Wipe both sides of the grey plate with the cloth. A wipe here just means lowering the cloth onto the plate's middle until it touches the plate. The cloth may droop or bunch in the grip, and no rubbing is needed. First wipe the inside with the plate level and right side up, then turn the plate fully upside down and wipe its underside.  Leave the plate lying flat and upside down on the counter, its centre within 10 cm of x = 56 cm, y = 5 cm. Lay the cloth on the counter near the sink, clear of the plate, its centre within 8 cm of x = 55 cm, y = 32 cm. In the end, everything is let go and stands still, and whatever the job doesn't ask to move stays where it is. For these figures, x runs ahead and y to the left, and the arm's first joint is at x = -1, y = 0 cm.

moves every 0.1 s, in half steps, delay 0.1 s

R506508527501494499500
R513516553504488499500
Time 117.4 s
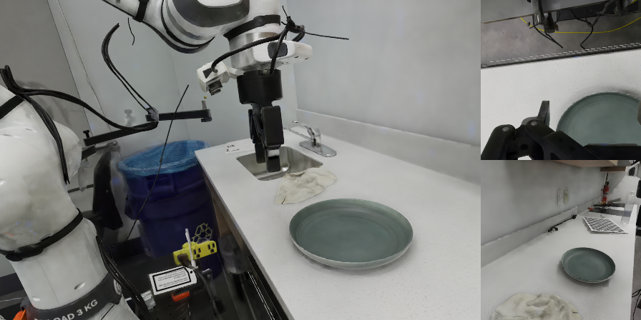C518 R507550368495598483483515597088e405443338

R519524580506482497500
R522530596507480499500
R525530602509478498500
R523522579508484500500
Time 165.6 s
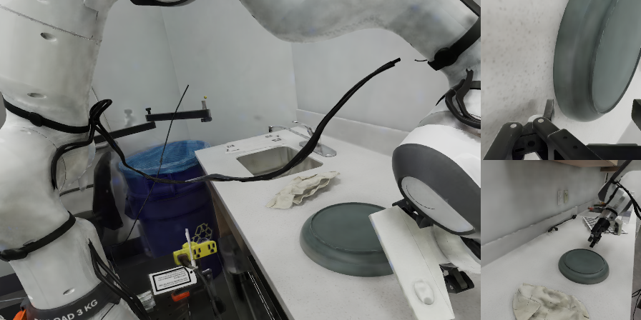C518 R563590359497564577483424562080e482465337

R498528486499490501500
R496528487499490501500
R496528487499492501500
R499524490500494500500
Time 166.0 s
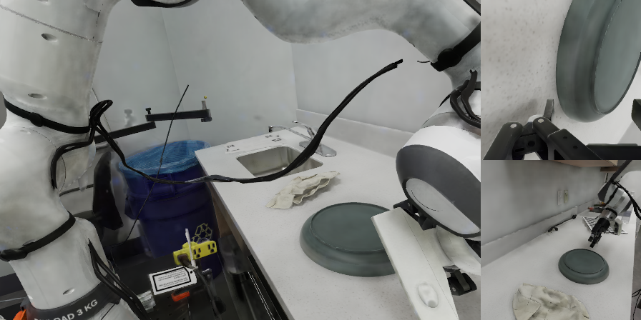C518 R562592358495564577482424562080e483466336

R502518493
R501508499
hold
R503494506
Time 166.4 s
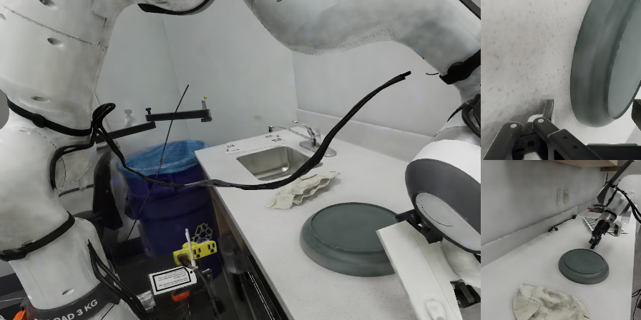C518 R562595357494564577481424562080e485469336

R501492504
R500494503
R497496500
R496496498
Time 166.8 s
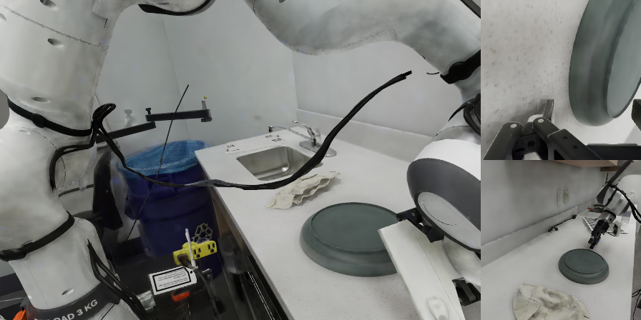C518 R563594357494564577480424562079e485469336

R496496498
R496496501
R496496501
R496496501
R496496501
R496496501
R496496501
R496498501
hold
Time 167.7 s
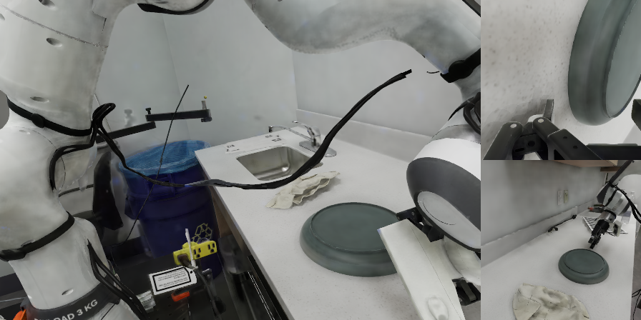C518 R563594357494563577481424561079e485468336

hold
hold
hold
hold
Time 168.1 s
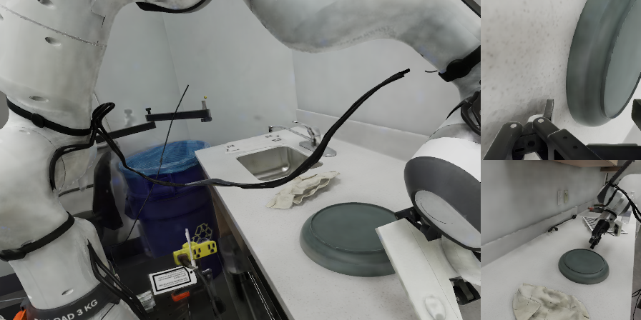C518 R562594357494563577481423561079e484467336

hold
R501474501492496497500
R501446501483494494500
R496416517474490489506
R490396533465490486506
R477400558463488483507
